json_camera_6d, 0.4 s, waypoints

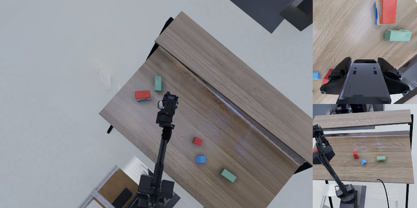R 44 9 1044, 0 7 100, 0 -100 7, 55. Camera 1184, 0 -11 -99
{"arm": {"position": [0.044, 0.009, 1.044], "rotation": [-1.000, -0.002, 0.002, 0.002, -0.998, 0.069], "gripper": 0.055}}

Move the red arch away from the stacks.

{"arm": {"position": [-0.004, -0.024, 1.062], "rotation": [-0.996, 0.089, -0.005, -0.089, -0.991, 0.103], "gripper": 0.056}}
